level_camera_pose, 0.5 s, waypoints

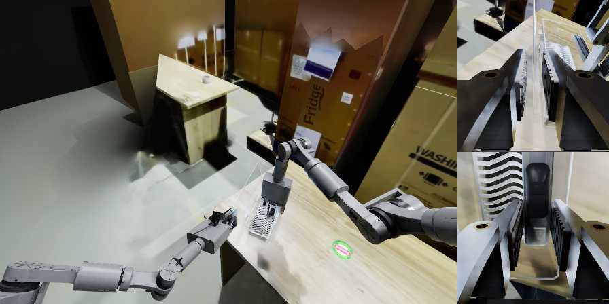R 171 738 506, 0 100 -1, 90 -1 -43, 20. L 17 683 472, 49 38 79, 87 -25 -43, 12. Base. Camera 838, 0 64 77, 100 0 0
R543684376500600499590499457020 L504671368549538579587475457012 B500500500

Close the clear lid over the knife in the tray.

R539688377500600499591500458000 L504670368549538579587475457014
